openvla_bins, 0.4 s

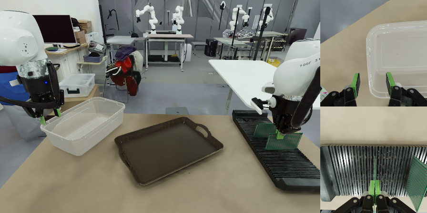R 448 110 659, 6 88 47, 2 -47 88, 3. L -404 44 649, -1 88 47, 44 -42 79, 53. Camera 515, 1 -88 -47

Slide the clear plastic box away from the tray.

128 128 128 128 128 128 1 128 128 128 128 128 128 155
